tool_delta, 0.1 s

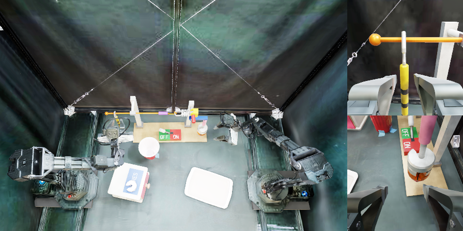R 227 1112 458, -77 64 5, 9 3 100, 51. L -241 1008 478, -7 12 99, 100 1 7, 25. Camera 1242, 2 89 45, 100 -2 0

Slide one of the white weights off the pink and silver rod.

R507522505513514492508 L502501469500500499501
